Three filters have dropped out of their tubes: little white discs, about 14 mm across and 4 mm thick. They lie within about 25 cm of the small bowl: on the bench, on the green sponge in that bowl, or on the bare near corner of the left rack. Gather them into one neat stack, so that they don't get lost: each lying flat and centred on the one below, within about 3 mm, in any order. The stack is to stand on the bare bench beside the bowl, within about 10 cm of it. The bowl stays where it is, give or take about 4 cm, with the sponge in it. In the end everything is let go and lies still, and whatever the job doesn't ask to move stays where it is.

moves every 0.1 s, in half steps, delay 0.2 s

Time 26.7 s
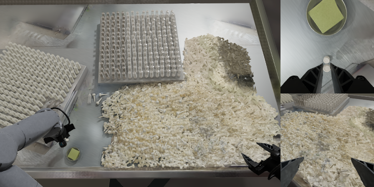C565 R615738295457558569586505550082e600690188 L411782317500600501413500450012e404652273

L505516495
L502510498
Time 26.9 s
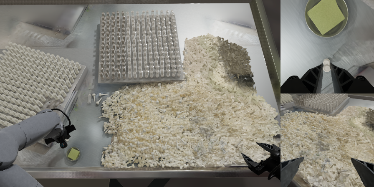C565 R615738295457558569586505550082e600690188 L411784316500600501413500450012e404653273

L500506500
hold
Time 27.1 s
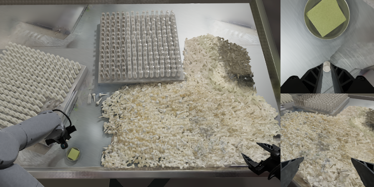C565 R615738295457558569586505550082e600690188 L412785316500600500413500450012e404654274

hold
hold
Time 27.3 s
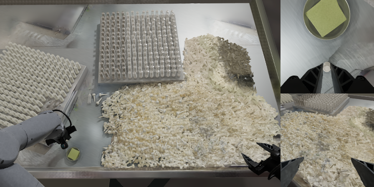C565 R615738295457558569586505550082e600690188 L412785316500600500413500450012e404654274

hold
L500500500500500500514
L500500500500500500511
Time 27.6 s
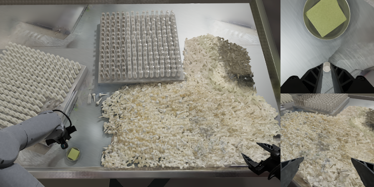C565 R615738295457558569586505550082e600690188 L412785316500600500413500450012e404655274

L500500500500500500507
hold
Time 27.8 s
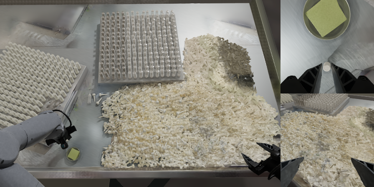C565 R615738295457558569586505550082e600690188 L412785316500600500413500450019e404655274

hold
hold
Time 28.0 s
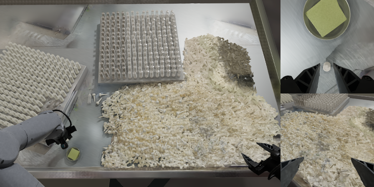C565 R615738295457558569586505550082e600690188 L412785316500600500413500450023e404655274

L500490500
L500480500
L500460500500500500511
L500446498500500502511
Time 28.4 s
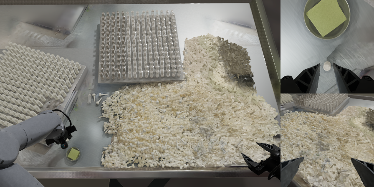C565 R615738295457558569586505550082e600690188 L412784316500600500413500450023e404654274

L500430502500500502517
L500422502500500500511
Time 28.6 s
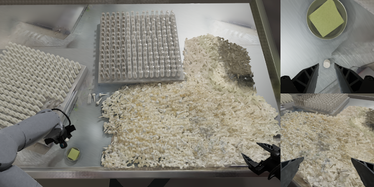C565 R615738295457558569586505550082e600690188 L412780316500600500413500450030e404651272

L497434504502500500510e497468459
L498452502502500500505e496480467
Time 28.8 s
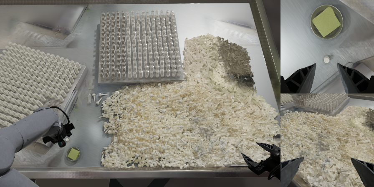C565 R615738295457558569586505550082e600690188 L412773316500600499413500450040e405647268

L502478498
L500492498
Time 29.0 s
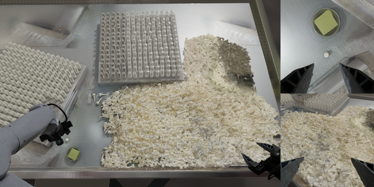C565 R615738295457558569586505550082e600690188 L412767316500600500413500450046e405645264

L499500496
hold
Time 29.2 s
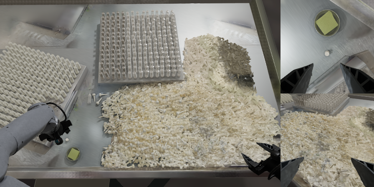C565 R615738295457558569586505550082e600690188 L412766317500600500413501450047e405644263

hold
hold
